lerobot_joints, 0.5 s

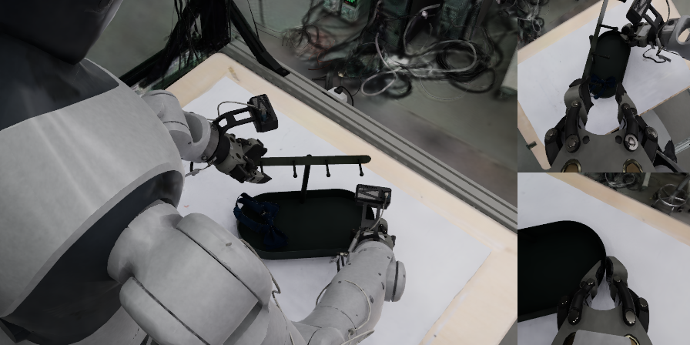R joints -64 -73 65 -49 -78 -19 4, 531 -171 33, 70 43 -57, 53 -85 2, 6. L joints 95 -97 -63 -116 99 -9 -63, 375 10 228, 59 -34 -73, -49 -87 0, 40. Camera -183 -491 1186, 45 41 -79, 67 -74 0
{"right_j1.pos": -63.6, "right_j2.pos": -73.3, "right_j3.pos": 64.6, "right_j4.pos": -48.8, "right_j5.pos": -78.1, "right_j6.pos": -19.4, "right_j7.pos": 3.8, "right_grip.pos": 5, "left_j1.pos": 94.8, "left_j2.pos": -97.0, "left_j3.pos": -63.5, "left_j4.pos": -116.4, "left_j5.pos": 98.9, "left_j6.pos": -8.6, "left_j7.pos": -62.8, "left_grip.pos": 33}

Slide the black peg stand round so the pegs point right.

{"right_j1.pos": -56.7, "right_j2.pos": -74.1, "right_j3.pos": 61.3, "right_j4.pos": -38.7, "right_j5.pos": -80.3, "right_j6.pos": -26.0, "right_j7.pos": -1.3, "right_grip.pos": 0, "left_j1.pos": 94.8, "left_j2.pos": -97.0, "left_j3.pos": -63.5, "left_j4.pos": -116.4, "left_j5.pos": 98.9, "left_j6.pos": -8.6, "left_j7.pos": -62.8, "left_grip.pos": 33}
